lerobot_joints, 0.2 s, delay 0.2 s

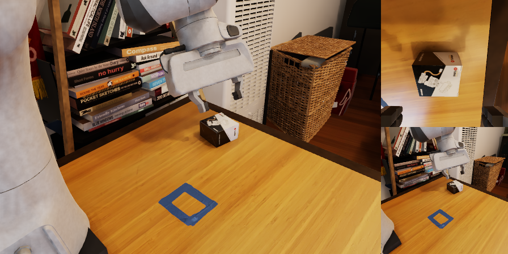R joints 4 14 4 -146 -49 137 17, 396 1 86, -10 -52 -85, 98 -18 0, 77. Camera -33 -352 374, 58 61 -54, 71 -71 -3
{"j1.pos": 4.5, "j2.pos": 14.2, "j3.pos": 3.6, "j4.pos": -145.7, "j5.pos": -49.3, "j6.pos": 137.1, "j7.pos": 16.8, "grip.pos": 99}

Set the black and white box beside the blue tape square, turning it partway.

{"j1.pos": 5.0, "j2.pos": 20.6, "j3.pos": 2.2, "j4.pos": -143.8, "j5.pos": -53.5, "j6.pos": 140.2, "j7.pos": 21.9, "grip.pos": 100}
